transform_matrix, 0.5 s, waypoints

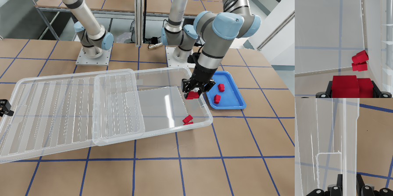R 614 -553 205, 0 0 -100, 18 -98 0, 24. L 533 262 237, 21 0 -98, -3 100 -1, 56. Camera 816 15 707, -49 6 -87, 2 100 6
right matrix: 0.985 0.175 0.001 0.614 0.175 -0.985 0.002 -0.553 0.002 -0.001 -1.000 0.205; gripper: 0.024
left matrix: -0.977 -0.031 0.210 0.533 -0.031 1.000 0.000 0.262 -0.209 -0.007 -0.978 0.237; gripper: 0.056

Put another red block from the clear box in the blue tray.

right matrix: 0.985 0.175 0.000 0.614 0.175 -0.985 0.002 -0.553 0.000 -0.002 -1.000 0.205; gripper: 0.000
left matrix: -0.957 0.208 0.203 0.426 0.202 0.978 -0.049 0.457 -0.209 -0.006 -0.978 0.192; gripper: 0.016
